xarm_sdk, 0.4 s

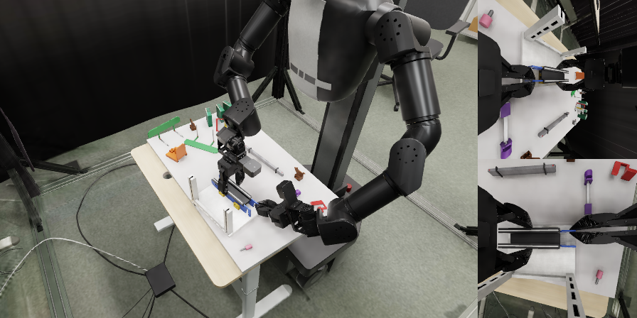R 381 -9 49, 0 1 -100, 99 17 0, 56. L 342 106 48, 13 -86 -50, -99 -15 1, 4. Camera 788 645 964, -40 -59 -70, -83 56 0
right.set_servo_cartesian([381.3, -8.7, 48.6, 179.8, -0.5, 99.7])
right.set_gripper_position(515)
left.set_servo_cartesian([342.4, 106.4, 47.9, 179.1, -60.2, -80.4])
left.set_gripper_position(35)

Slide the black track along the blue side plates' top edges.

right.set_servo_cartesian([379.6, -2.9, 47.6, 179.9, -0.4, 99.7])
right.set_gripper_position(137)
left.set_servo_cartesian([342.6, 106.6, 47.9, 179.0, -60.2, -80.3])
left.set_gripper_position(0)
